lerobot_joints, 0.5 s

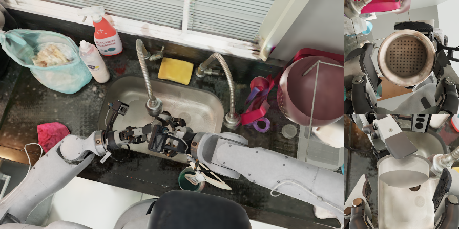R joints -140 64 149 -117 8 -2 9, 344 126 225, 16 83 -54, 98 -7 19, 89. L joints -82 31 100 -117 -57 -23 -38, 346 141 217, 41 -89 21, -13 17 98, 76. Camera 187 44 1094, 24 6 -97, 23 -97 0
{"right_j1.pos": -139.7, "right_j2.pos": 64.2, "right_j3.pos": 149.4, "right_j4.pos": -116.7, "right_j5.pos": 7.6, "right_j6.pos": -1.9, "right_j7.pos": 9.3, "right_grip.pos": 74, "left_j1.pos": -82.1, "left_j2.pos": 30.5, "left_j3.pos": 100.3, "left_j4.pos": -117.3, "left_j5.pos": -56.7, "left_j6.pos": -23.1, "left_j7.pos": -38.1, "left_grip.pos": 63}

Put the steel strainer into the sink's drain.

{"right_j1.pos": -133.0, "right_j2.pos": 53.7, "right_j3.pos": 149.0, "right_j4.pos": -122.6, "right_j5.pos": 8.0, "right_j6.pos": -7.3, "right_j7.pos": 12.3, "right_grip.pos": 74, "left_j1.pos": -84.6, "left_j2.pos": 28.8, "left_j3.pos": 101.4, "left_j4.pos": -108.2, "left_j5.pos": -48.3, "left_j6.pos": -24.7, "left_j7.pos": -46.3, "left_grip.pos": 29}
